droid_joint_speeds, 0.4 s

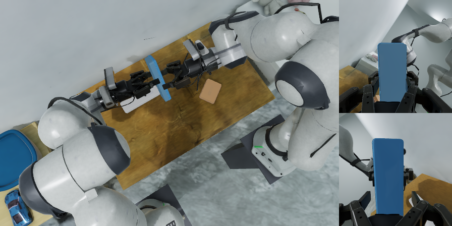R joints 38 15 -31 -147 106 97 -123, 435 -4 205, 17 98 -13, 80 -21 -56, 87. L joints -2 29 1 -127 -85 81 121, 450 7 230, -16 -98 12, -80 20 56, 59. Camera 125 140 1103, 20 -12 -97, -51 -86 0

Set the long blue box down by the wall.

[-0.01, 0.00, 0.01, 0.00, 0.00, 0.00, 0.00, 0.01, 0.00, 0.00, 0.00, 0.00, 0.00, 0.00, 0.00, 0.79]
